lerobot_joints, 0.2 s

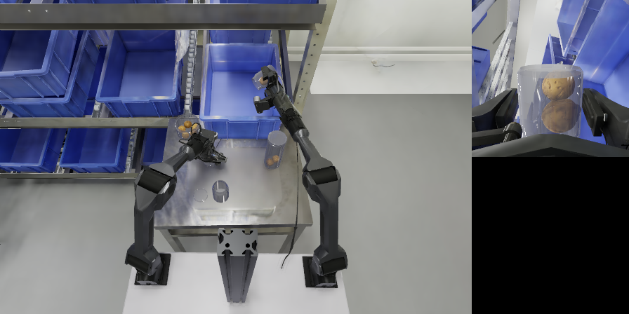R joints 14 128 -116 -38 -9 -68, 648 -110 292, 94 34 2, 11 -27 -96, 64. L joints -25 119 -87 4 45 -10, 435 117 22, 30 -8 -95, 28 96 1, 55. Camera -192 5 1004, 55 0 -84, 1 -100 0
{"right_j1.pos": 13.8, "right_j2.pos": 127.6, "right_j3.pos": -116.3, "right_j4.pos": -38.5, "right_j5.pos": -9.3, "right_j6.pos": -68.3, "right_grip.pos": 81, "left_j1.pos": -24.8, "left_j2.pos": 119.3, "left_j3.pos": -86.6, "left_j4.pos": 4.1, "left_j5.pos": 44.6, "left_j6.pos": -10.0, "left_grip.pos": 70}

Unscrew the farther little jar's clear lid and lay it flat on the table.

{"right_j1.pos": 13.7, "right_j2.pos": 129.0, "right_j3.pos": -120.7, "right_j4.pos": -29.1, "right_j5.pos": -13.0, "right_j6.pos": -104.9, "right_grip.pos": 63, "left_j1.pos": -24.8, "left_j2.pos": 117.2, "left_j3.pos": -85.6, "left_j4.pos": 4.4, "left_j5.pos": 44.7, "left_j6.pos": -11.2, "left_grip.pos": 52}
